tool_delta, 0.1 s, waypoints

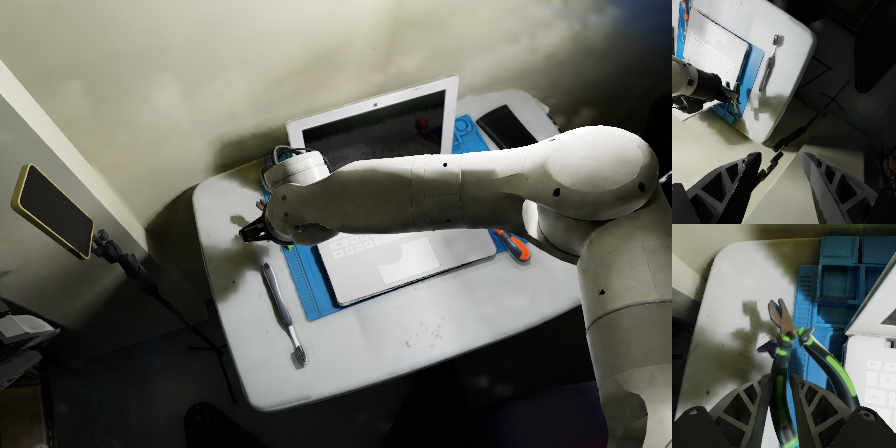R -98 781 347, -26 93 26, 88 12 45, 16. L -303 509 102, 22 89 40, -61 45 -66, 34. Camera 860, 0 91 42, 100 0 0

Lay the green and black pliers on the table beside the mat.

R508443547483507498484 L500500500500500500501
